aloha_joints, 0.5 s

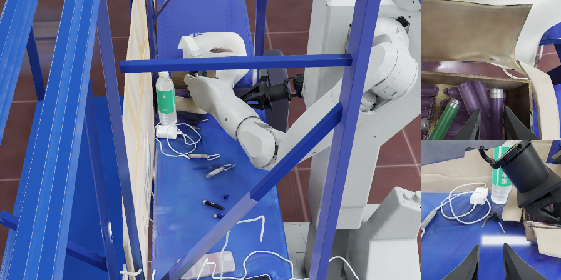R joints 54 -4 -4 128 -6 2 0, 298 -254 113, 97 0 -25, 0 -100 0, 23. L joints 37 -5 -71 -66 6 35 47, 415 -385 57, -19 -66 -73, -98 17 11, 23. Camera 503 1522 1564, -4 -74 -68, -100 5 0
[0.647, -0.083, -1.232, -1.146, 0.097, 0.610, 0.812, 0.25, 0.946, -0.078, -0.062, 2.227, -0.097, 0.032, 0.001, 0.26]

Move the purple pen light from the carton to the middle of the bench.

[0.649, -0.095, -1.229, -1.129, 0.099, 0.601, 0.807, 0.25, 0.946, -0.078, -0.062, 2.227, -0.097, 0.032, 0.001, 0.25]
